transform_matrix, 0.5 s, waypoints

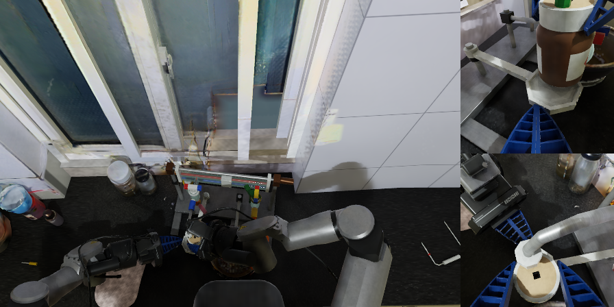R 339 102 161, 28 65 -71, 92 -40 0, 48. L 350 164 76, 30 -88 -37, -95 -33 0, 0. Camera 45 -24 1316, 45 1 -89, -1 -100 -2
right matrix: 0.283 0.918 0.277 0.339 0.650 -0.396 0.649 0.102 0.706 -0.003 -0.708 0.161; gripper: 0.048
left matrix: 0.120 -0.946 0.303 0.350 -0.355 -0.325 -0.876 0.164 0.927 -0.002 -0.374 0.076; gripper: 0.000

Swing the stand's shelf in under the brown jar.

right gripper: 0.004
left matrix: 0.119 -0.946 0.303 0.346 -0.353 -0.325 -0.877 0.157 0.928 -0.003 -0.373 0.077
